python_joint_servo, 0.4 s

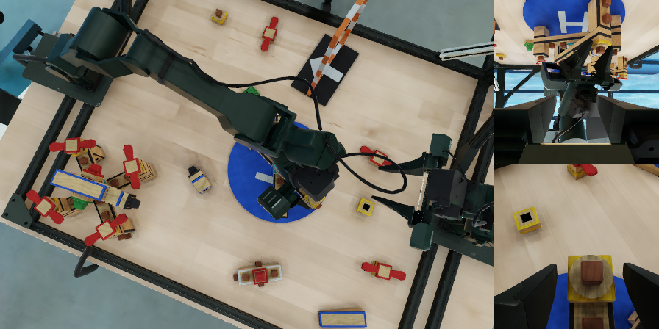R joints -1 133 104 -18 15 15, 76 138 100, 29 65 -70, 91 -41 0, 47. L joints 6 25 25 -28 -1 0, 23 225 199, 9 -87 -48, 99 10 0, 49. Camera 158 31 766, -14 -7 -99, -38 93 -1
right.servo_j([-0.021, 2.326, 1.819, -0.313, 0.263, 0.267])
right.gripper.move(0.047)
left.servo_j([0.104, 0.437, 0.430, -0.489, -0.018, -0.003])
left.gripper.move(0.049)

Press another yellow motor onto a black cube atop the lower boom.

right.servo_j([0.018, 2.147, 1.666, -0.351, 0.204, 0.207])
right.gripper.move(0.050)
left.gripper.move(0.050)
